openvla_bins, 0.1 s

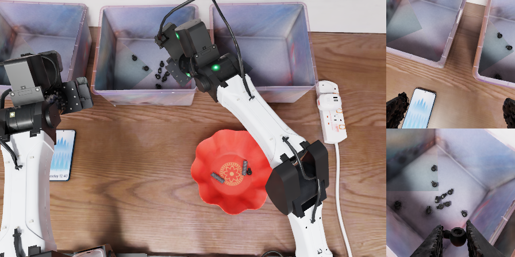R -44 -184 822, -41 -31 86, 71 -70 8, 20. L -302 -86 738, -14 -31 94, 98 -19 8, 89. Camera 914, 1 -35 -94

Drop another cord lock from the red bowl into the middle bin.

128 128 128 129 128 128 92 128 128 128 128 128 128 255
